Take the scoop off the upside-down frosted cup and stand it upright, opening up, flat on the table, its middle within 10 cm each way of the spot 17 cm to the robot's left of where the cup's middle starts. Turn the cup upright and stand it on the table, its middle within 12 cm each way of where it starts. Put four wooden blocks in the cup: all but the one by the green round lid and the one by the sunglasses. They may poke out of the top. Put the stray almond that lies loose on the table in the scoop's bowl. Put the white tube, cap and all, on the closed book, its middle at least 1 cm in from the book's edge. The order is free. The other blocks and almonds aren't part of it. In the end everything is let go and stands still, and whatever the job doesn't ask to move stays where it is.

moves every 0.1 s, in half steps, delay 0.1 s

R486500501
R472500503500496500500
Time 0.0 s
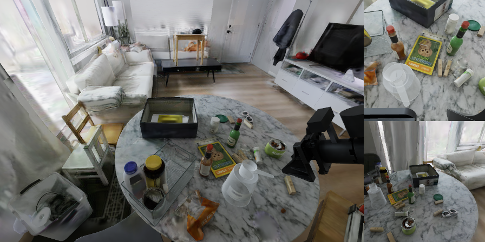C538 R583593319457571556577497563074

R440502507500492502500
R412508512498490500500
R396512514498488500500
R392512515498490500500
R417510513499492502500
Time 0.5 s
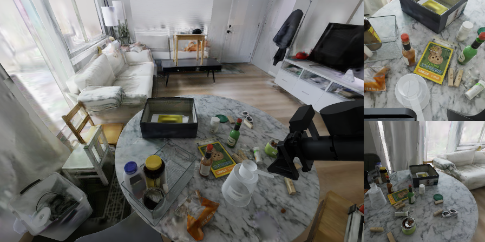C538 R569592320452571552572498569074

R435506510
R467508508
R481508505
R490512502
R494512501
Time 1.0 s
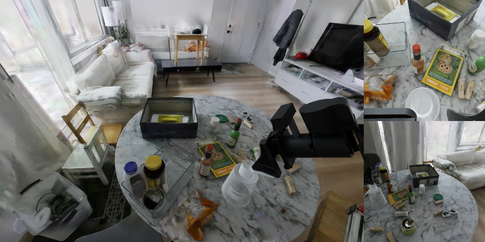C538 R560592321449569551570499571074

R494512501
R492512502
R494512501
R496508501
hold
hold
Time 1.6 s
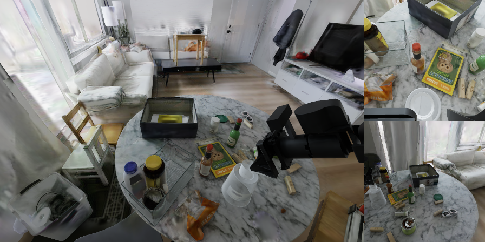C538 R559594321450570551570499571074

hold
R496508501500498500500
R494518501
R489538505500494500500
R487558505498492499500
R488576503497492497500
R491578504497492495500
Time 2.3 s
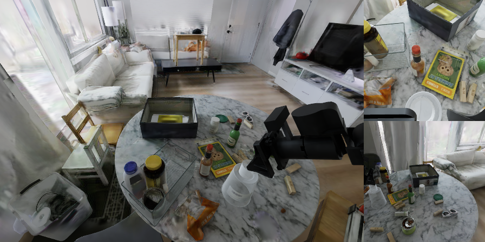C538 R557598323449569552570499571074

R492560502497492497500
R492540502500492500500
R494524500500494502500
R500520498
R503518495498494499500
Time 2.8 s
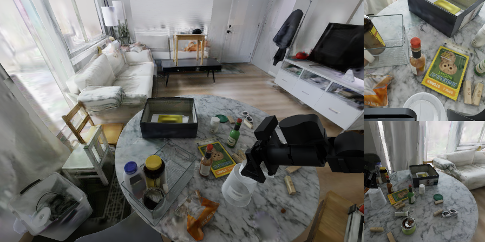C538 R556604324449569551570498572074

R504518493497494497500
R506520492495494497461
R506520492495494497461
R506520492495496497474
R506516492497498497492
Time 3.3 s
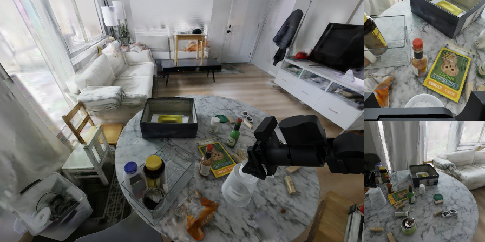C538 R555604324447568550568499573043

R508516492497498495493
R510516491495500495493
R511506493494500493490
R510496491494500493490
R510472491494500493490
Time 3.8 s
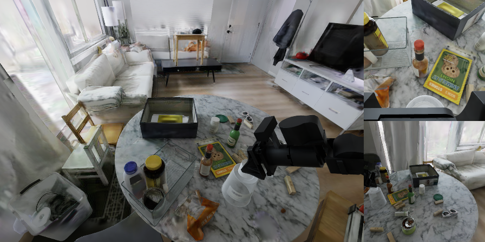C538 R554604324446568550567499574042

R510450489495500495490
R500430484
R486414479502498501490
R470430456503496503490
R460452432503494503490
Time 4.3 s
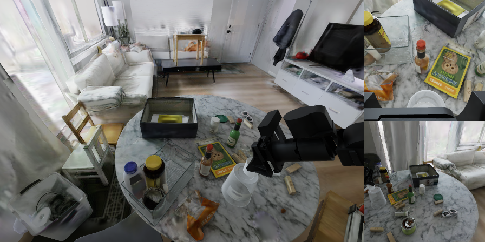C538 R555597320448571547566499575042

R453496413500494502490
R457518412503496503490
R462548423503500505490
R459558436507502511490
R455564460510502516490
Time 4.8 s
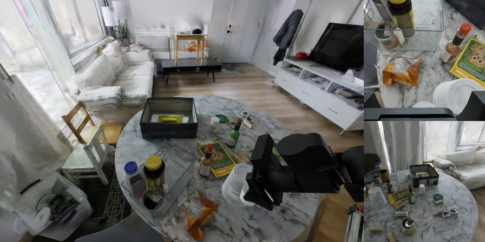C538 R548610298449578537556498583042

R451564475512502522490
R450560496513502526490
R449560509513500528490
R447540517513500526490
R447522519512500524490
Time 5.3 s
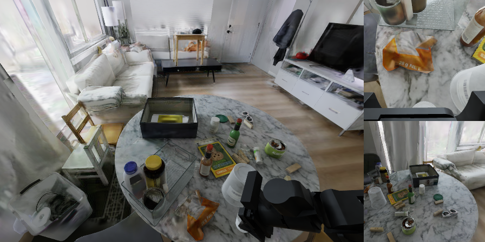C538 R548631292448578535553497585042

R447488519512502524490
R451468518512502524490
R458464515509502520490
R466468513508502516490
R471472509507502513490
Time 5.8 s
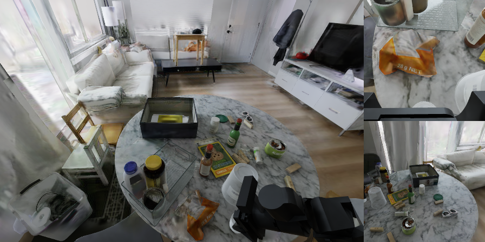C538 R545635293444574537553498585042

R475474508507502511490
R480476509507502511490
R484480508504502509490
R488482509503502505490
R491486506
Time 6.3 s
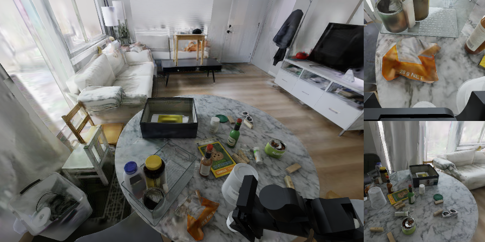C538 R543633293441571538553499585042

R495490503
R497492503
hold
hold
hold
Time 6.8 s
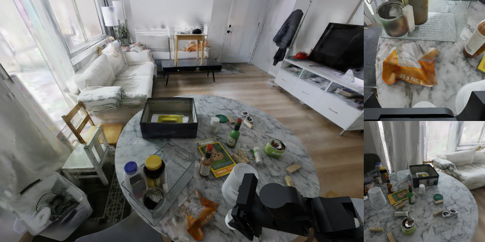C538 R541631294440570539554498584042

hold
R504504499
R504504499
R504508499
R503512497
R501522498
R501532498
R501542498
R501550498
R505546495
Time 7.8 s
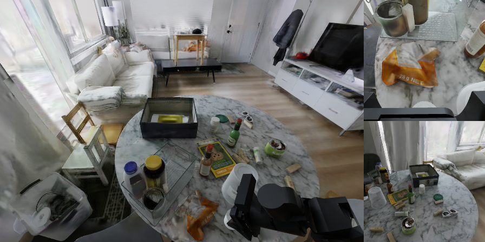C538 R541634294441570539554498584042

R503540495
R501526496
R501518498
R503516497500498502523
R505518495500498500523
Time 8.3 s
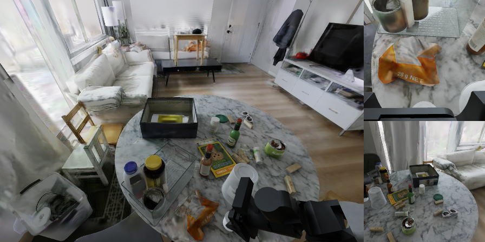C538 R541637294440570539554498584046

R507518494500498500518
R507518494
R505516495
R501508496
hold
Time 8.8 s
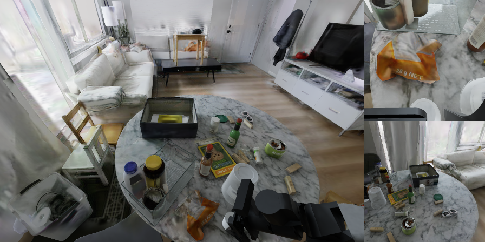C538 R542639294441570539554498584065

R501490496
R505482495
R515454492
R522426488
R527384485501494506492
